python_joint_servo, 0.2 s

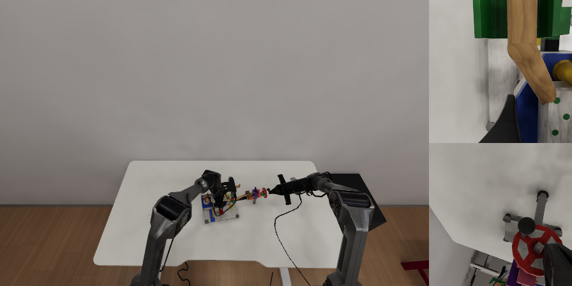R joints -7 127 -75 61 56 23, 416 -195 124, 13 70 -70, -93 -15 -32, 0. L joints -29 125 -88 -8 49 55, 379 63 119, 4 -16 -99, -99 -17 -1, 64. Camera -49 76 1019, 67 2 -75, 1 -100 -2
right.servo_j([-0.119, 2.217, -1.307, 1.060, 0.977, 0.396])
right.gripper.move(0.000)
left.servo_j([-0.510, 2.188, -1.537, -0.138, 0.854, 0.962])
left.gripper.move(0.064)

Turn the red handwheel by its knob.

right.servo_j([-0.095, 2.194, -1.250, 1.101, 0.921, 0.353])
left.gripper.move(0.022)
